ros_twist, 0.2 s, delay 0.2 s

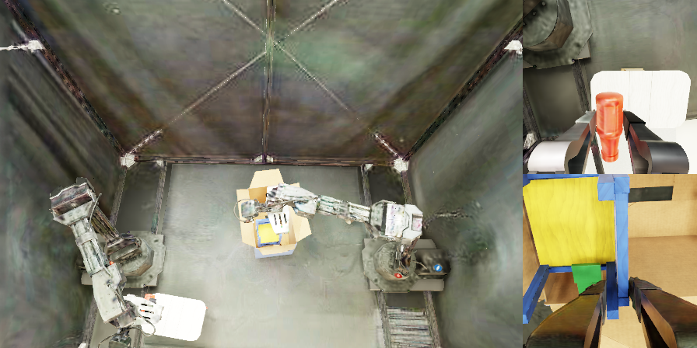R 100 -40 221, -1 0 -100, 99 15 -1, 14. L -167 344 220, 12 -1 -99, -15 -99 -1, 27. Camera -234 23 1239, 44 -1 -90, 2 -100 1

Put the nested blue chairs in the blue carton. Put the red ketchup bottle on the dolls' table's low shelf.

right_twist: {linear: {x: 0.001, y: 0.001, z: -0.113}, angular: {x: 0.00, y: 0.00, z: 0.00}}
right_gripper: {position: 0.000}
left_twist: {linear: {x: 0.000, y: 0.000, z: 0.000}, angular: {x: 0.00, y: 0.00, z: 0.00}}
left_gripper: {position: 0.000}
